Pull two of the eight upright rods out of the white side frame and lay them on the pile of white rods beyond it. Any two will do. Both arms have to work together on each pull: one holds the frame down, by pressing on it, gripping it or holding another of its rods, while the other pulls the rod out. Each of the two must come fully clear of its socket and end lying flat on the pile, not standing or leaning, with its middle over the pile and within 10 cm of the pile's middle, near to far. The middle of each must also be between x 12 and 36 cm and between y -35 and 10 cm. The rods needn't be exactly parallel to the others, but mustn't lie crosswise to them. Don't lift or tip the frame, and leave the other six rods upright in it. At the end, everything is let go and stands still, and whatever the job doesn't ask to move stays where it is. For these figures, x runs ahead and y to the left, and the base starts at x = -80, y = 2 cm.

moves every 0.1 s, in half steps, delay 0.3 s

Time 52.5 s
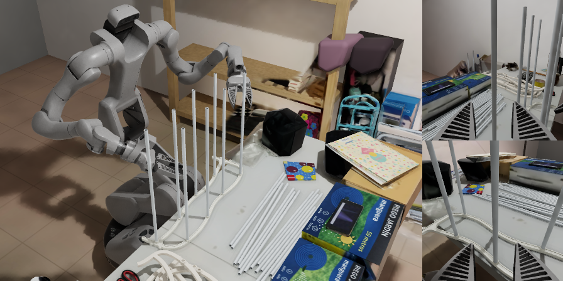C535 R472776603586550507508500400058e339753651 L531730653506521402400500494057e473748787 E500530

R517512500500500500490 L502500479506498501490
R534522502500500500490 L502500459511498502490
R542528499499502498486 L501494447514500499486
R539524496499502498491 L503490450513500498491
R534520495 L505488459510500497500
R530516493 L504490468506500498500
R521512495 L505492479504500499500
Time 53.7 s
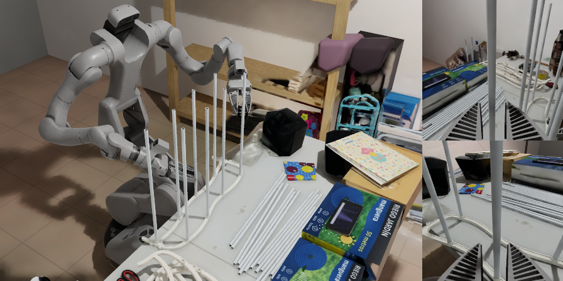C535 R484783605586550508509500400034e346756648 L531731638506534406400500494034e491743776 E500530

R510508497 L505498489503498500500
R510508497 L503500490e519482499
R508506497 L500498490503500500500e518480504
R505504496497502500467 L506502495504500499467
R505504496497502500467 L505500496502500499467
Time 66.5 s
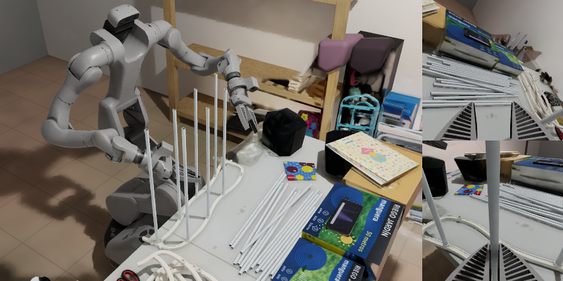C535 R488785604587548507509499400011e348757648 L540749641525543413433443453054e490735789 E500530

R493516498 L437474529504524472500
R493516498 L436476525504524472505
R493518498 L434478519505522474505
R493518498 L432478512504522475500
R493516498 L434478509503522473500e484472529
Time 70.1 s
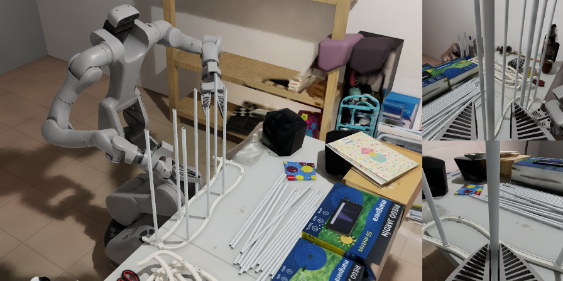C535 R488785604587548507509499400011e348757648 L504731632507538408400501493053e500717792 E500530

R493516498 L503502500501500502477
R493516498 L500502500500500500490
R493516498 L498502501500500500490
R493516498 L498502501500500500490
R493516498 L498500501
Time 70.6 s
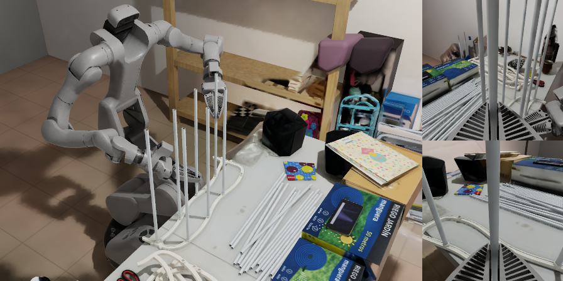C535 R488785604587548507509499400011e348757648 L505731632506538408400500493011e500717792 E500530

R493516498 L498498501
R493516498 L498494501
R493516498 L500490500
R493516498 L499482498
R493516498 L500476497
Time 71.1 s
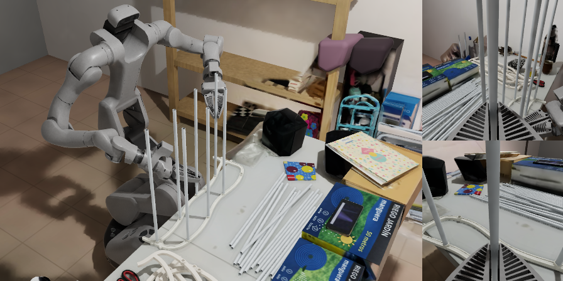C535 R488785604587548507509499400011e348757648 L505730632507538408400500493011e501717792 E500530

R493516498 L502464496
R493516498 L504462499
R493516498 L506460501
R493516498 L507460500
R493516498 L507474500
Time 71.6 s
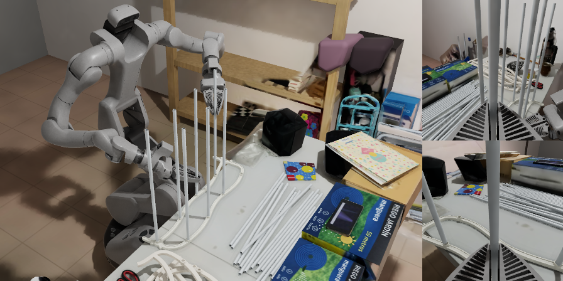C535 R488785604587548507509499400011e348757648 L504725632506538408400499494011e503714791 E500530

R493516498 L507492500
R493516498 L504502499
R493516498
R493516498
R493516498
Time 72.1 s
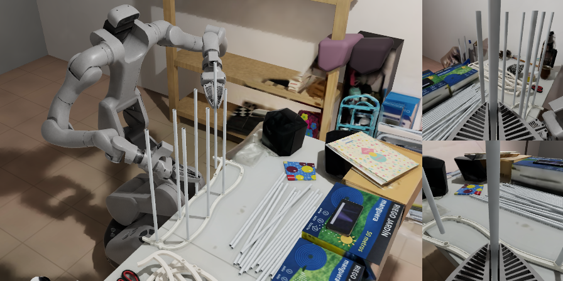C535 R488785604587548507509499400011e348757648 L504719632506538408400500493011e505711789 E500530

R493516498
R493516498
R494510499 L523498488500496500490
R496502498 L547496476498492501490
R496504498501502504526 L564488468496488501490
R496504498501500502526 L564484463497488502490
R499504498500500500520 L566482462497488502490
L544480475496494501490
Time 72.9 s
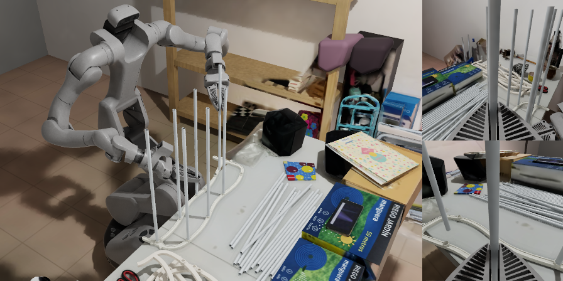C535 R488786604587549507508499400013e348757648 L510721629510538408401500490011e507710787 E500530

R488492497500500500506 L542486476496494501490
R475486496500500500505 L554492468497490502490
R469482498 L563488461497488502490
R480488503 L543486474496492501490
R477486502500500500506 L541488475494492502490
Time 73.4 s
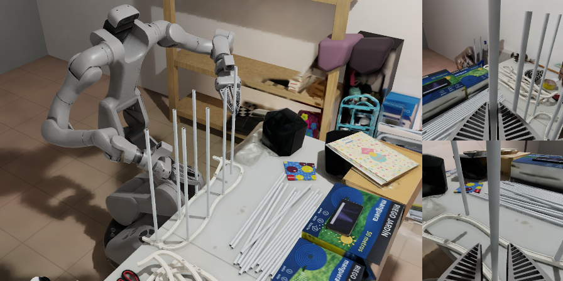C535 R486785603587550507508499400038e347756648 L526719621518537409402497480011e512712778 E500530

R467480499500500500506 L554496468495488506490
R463478500 L563496461495486506490
R477486502 L542490472495492504490
R475486503502500499507 L539496472493490508490
R466480500502500499507 L554506465489484513490
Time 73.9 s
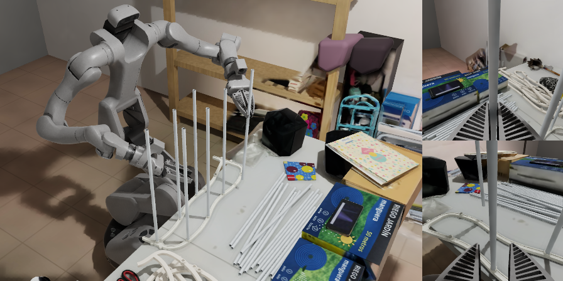C535 R478781603587550506508499400043e342754650 L540719614526535410405494470011e516714770 E500530

R461478501 L558510460489482515490
R458474501500498500506 L552518462487482522490
R456472500500498500505 L550526463483480525490
R472482503 L538538470481478529490
R492494506 L523544473481480531490e465566466
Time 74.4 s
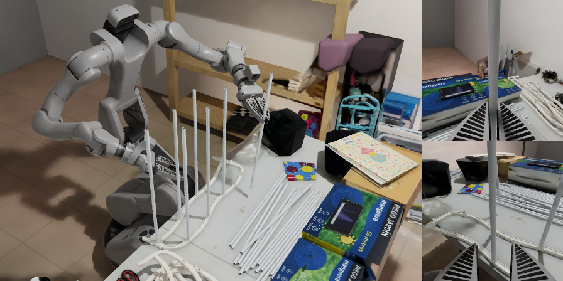C535 R469776602586550507508499400050e338752653 L553720606534531411411481459011e515721761 E500530

R500496503 L516548478481482531490
R501496502 L513550481481482531490
R501496502 L514548485481480531490
R501496502 L514548485481480531490
L513548483481482531490
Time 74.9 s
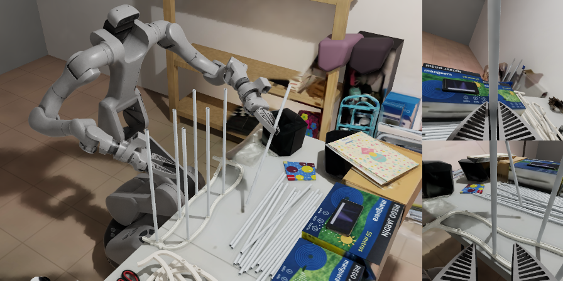C535 R466774602586550507508499400052e335750654 L560730600543527413427453450011e508734753 E500530

L513550483481482531490
L511550485484480532490
L508552484485480533490
L507552482485482533490
L505556484488482534490
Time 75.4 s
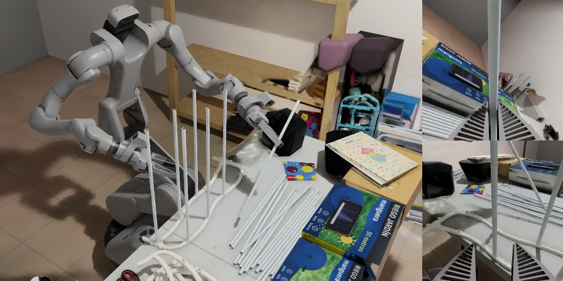C535 R466774602587550507508499400052e335750654 L565741596551525418453428449011e499745745 E500530

L504556485490484537490
L503554483491486539490
L501554484493486538490e466512450
L498552484494486536490e467508448
L491556482497488540490
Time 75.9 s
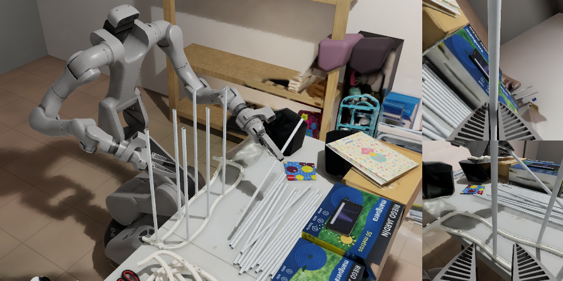C535 R466774602587550507509499400052e335750654 L567755592554534423485414451011e490750735 E500530

L491556482498490541490
L493552483500490537490
L491552484501490539490
L490552483501492539490
L491550482501492539490
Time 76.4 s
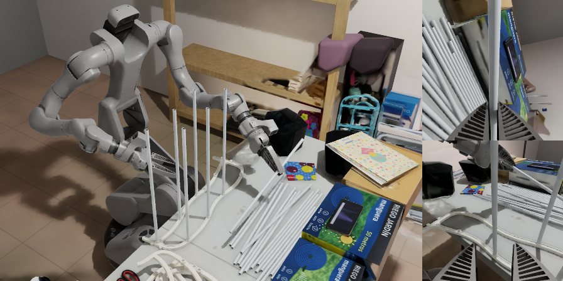C535 R466774602587550507509499400052e335750654 L566770590548551428519414452011e486750724 E500530

L490550483501492539490
L490548483503492538490
L491554484502494530490e536466481
L495550486500496520490e534474495
L510548503501496512490
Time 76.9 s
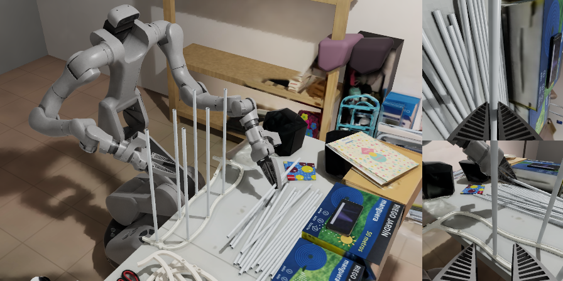C535 R466774602587550507509499400052e335750654 L564785587533567433551428453011e489744716 E500530

L506540501503498510490
L500524497500498507490
L501514494
L496518495e512494506
L496520498e515494507
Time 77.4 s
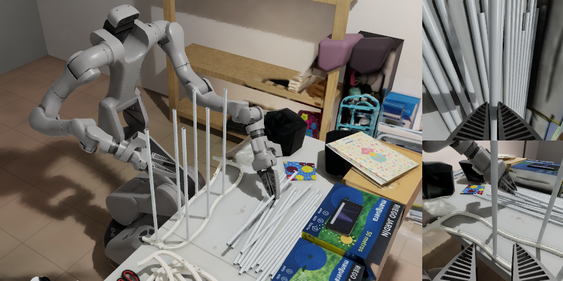C535 R466774602587550507509499400052e335750654 L563796586526571435560435453011e494739713 E500530

L510518507
L507512502
L500510497
L499510498
L498510497
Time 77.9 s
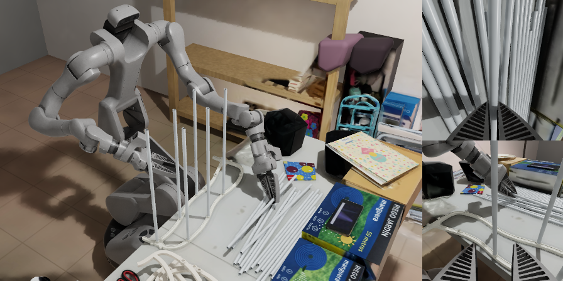C535 R466774602587550507509499400052e335750654 L563800585525571434560435453011e496738714 E500530

L498510497e511492502
L498506497e512492503
L509502506501498502514
L504500502500498503513
L500500500498500501511
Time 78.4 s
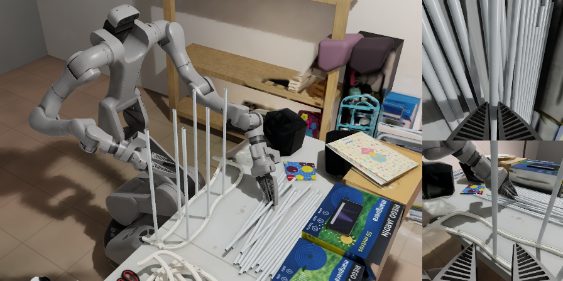C535 R466774602587550507509499400052e335750654 L562802584525571434560435453011e497737714 E500530

hold
hold
hold
hold
hold
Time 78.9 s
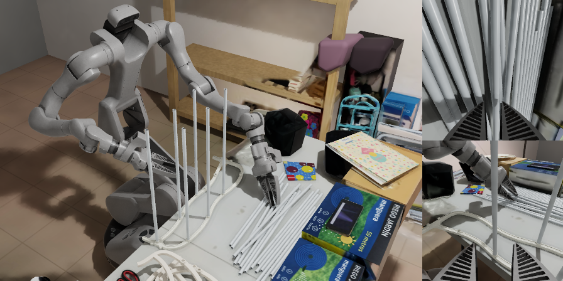C535 R466774602587550507509499400052e335750654 L563802585525571434561435453021e498737715 E500530

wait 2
L499482513496500495506
L496464525493500490506
L494448546491498484514
L495434561489498481512
L491430566486500481516
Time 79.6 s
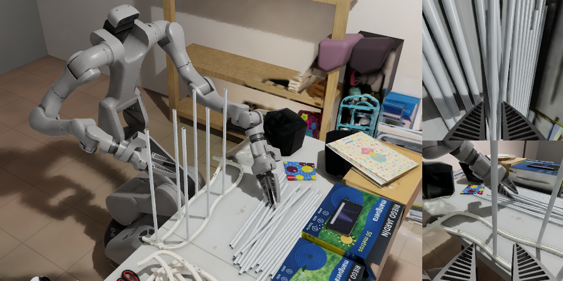C535 R466774602587550507509499400052e335750654 L563797586527568431558432456026e495741720 E500530

L491432566486500478512
L490446554490500483512
L494458542492500486507e488516558
L497478522497500492500e500504534
L503498510
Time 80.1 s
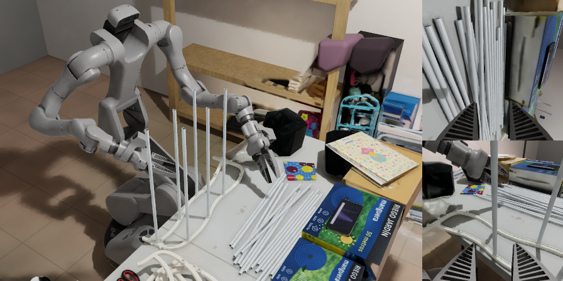C535 R466774602587550507509499400052e335750654 L561778601538553424546418465050e487752735 E500530

hold
hold
hold
hold
hold
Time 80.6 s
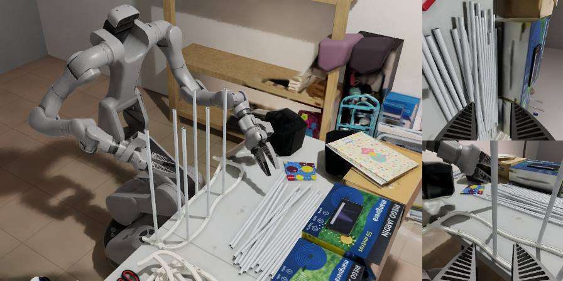C535 R466774602587550507509499400052e335750654 L561775604540551423542416467052e486754741 E500530

hold
hold
hold
hold
hold
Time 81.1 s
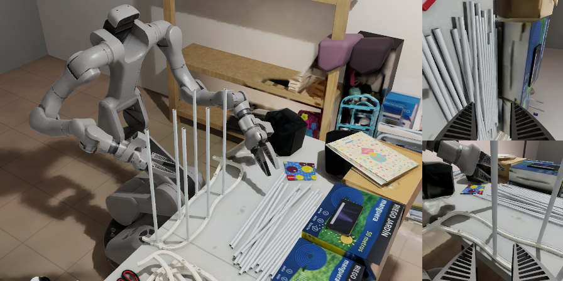C535 R466774602587550507509499400052e335750654 L561775603540551423543416466052e486754741 E500530

hold
hold
hold
hold
hold
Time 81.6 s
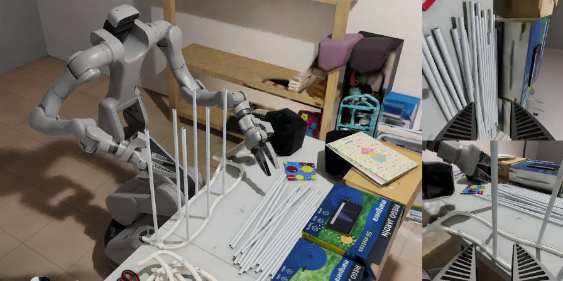C535 R466774602587550507509499400052e335750654 L561775603540551423543416466052e486754741 E500530

done
